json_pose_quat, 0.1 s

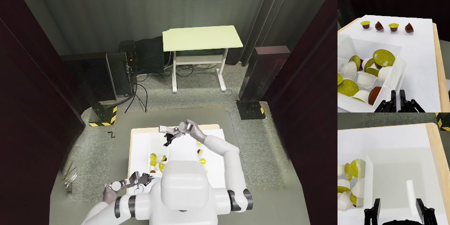R 495 64 142, 5 57 -82, 99 -10 -1, 66. L 243 169 75, 25 -91 -34, -96 -27 0, 7. Camera -109 47 1405, 57 -2 -82, -5 -100 -2
{"right": {"position": [0.495, 0.064, 0.142], "rotation": [0.203, -0.709, -0.638, -0.221], "gripper": 0.066}, "left": {"position": [0.243, 0.169, 0.075], "rotation": [0.349, 0.652, -0.494, 0.457], "gripper": 0.007}}

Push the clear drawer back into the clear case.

{"right": {"position": [0.514, 0.088, 0.142], "rotation": [0.204, -0.707, -0.640, -0.220]}, "left": {"rotation": [0.349, 0.653, -0.494, 0.457], "gripper": 0.000}}
